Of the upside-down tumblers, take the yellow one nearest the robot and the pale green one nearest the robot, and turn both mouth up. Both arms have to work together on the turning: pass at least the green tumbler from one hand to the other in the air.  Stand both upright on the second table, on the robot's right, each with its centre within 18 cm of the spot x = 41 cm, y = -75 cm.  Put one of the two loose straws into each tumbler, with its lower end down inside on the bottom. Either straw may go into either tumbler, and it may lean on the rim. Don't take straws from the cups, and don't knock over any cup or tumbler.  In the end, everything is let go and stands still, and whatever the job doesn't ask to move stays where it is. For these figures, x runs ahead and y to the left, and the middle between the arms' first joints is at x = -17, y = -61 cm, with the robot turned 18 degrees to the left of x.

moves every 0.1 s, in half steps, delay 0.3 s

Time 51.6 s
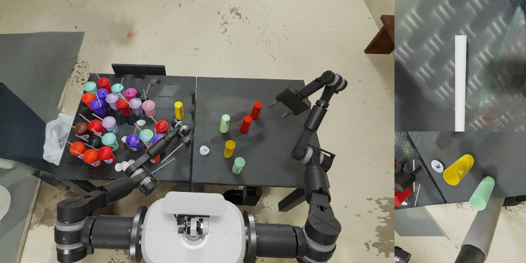C561 R602756426452588500580544458080e619747363 L478853431510599510572500430079e425780350

L502502499500502500460
L500504500500502500460
L500506500500500500460
L500506500500500500480e474494516
L498504501e468492521
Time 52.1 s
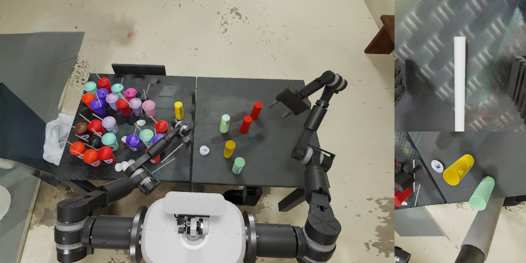C561 R602756426452588500580544458080e619747363 L478853431510599510571500430052e425780351

L487504505
L495504503
hold
Le490496507
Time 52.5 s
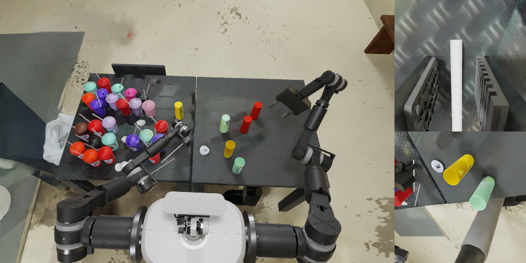C561 R602756426452588500580544458080e619747363 L479854431510599510571500430022e422779353

Le490496507
L495498503
hold
hold
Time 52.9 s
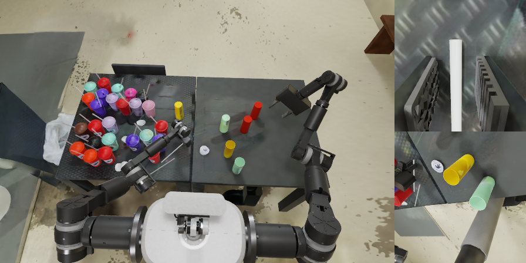C561 R602756426452588500580544458080e619747363 L479855431511599510571499430022e421779353

hold
L500502500500500500495
L500504500500500500495
L500502500500500500495
L500500500500500500495e492496506
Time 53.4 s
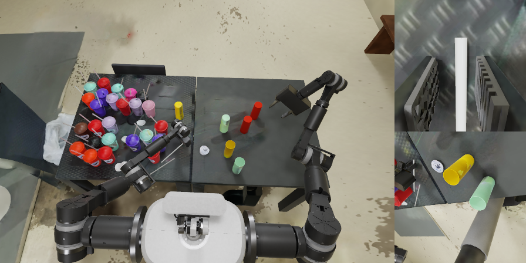C561 R602756426452588500580544458080e619747363 L478855431510599510571500430020e420778354

L500500500500500500495e492496506
L498500501500500500495
L500500500500500500495
L500500500500500500495
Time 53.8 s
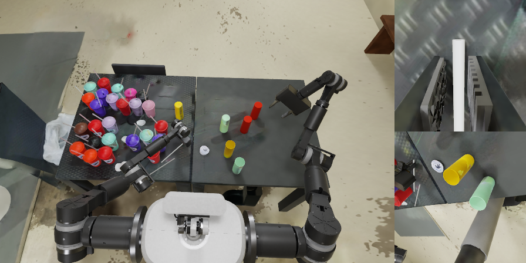C561 R602756426452588500580544458080e619747363 L479855431510599510571500430012e420778354

L500500500500500500495
L500500500500500500495
L500500500500500500495
L500500500500500500508
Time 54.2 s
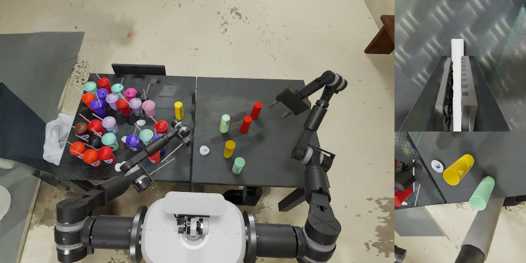C561 R602756426452588500580544458080e619747363 L478855431510599510571500430005e419778355

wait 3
L580448505506508481500e519490501
L744316506518530440500e561468504
L692348502514524454500e550472505
L701298486517526448500e558466503
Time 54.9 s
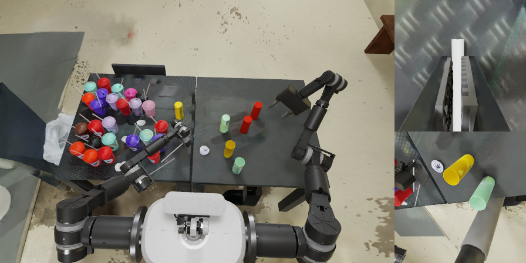C561 R602756426452588500580544458080e619747363 L481853431513599511570498429005e421777355

L646350485514520458500e540478499
L610368482513514468500e536480499
L559428487507510483500e518490500
L520472494502502495500
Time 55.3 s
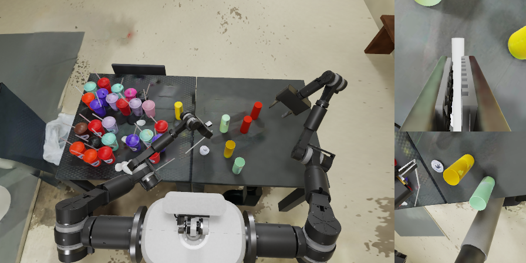C561 R602756426452588500580544458080e619747363 L524817431551584515551484416005e430772355

hold
hold
hold
L506498499501502497500e500502500
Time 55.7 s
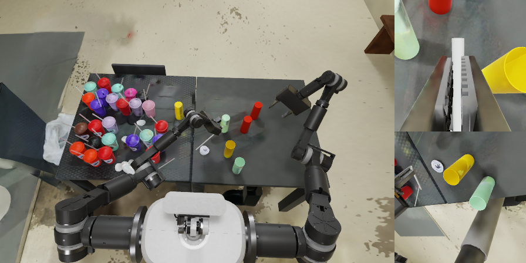C561 R602756426452588500580544458080e619747363 L535804429561578516545482413005e434769355

L522490495506506490500e494508497
L541480487515510481500e486520491
L554470474520514474500e479530486
L564460459522516468500e475536484
L567452444523518463500e471542479
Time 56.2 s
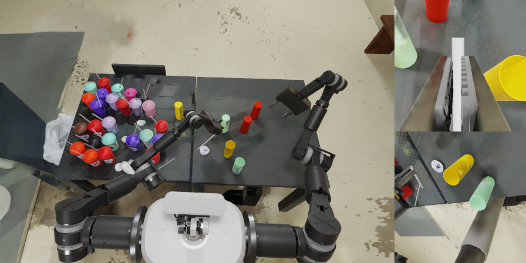C561 R602756426452588500580544458080e619747363 L540800428568571518540484410005e433772354

L563442428525518457500e466546475
L557436415522516456500e464548471
L547434405519516456500e466546470
L533430401517512455500e467544468
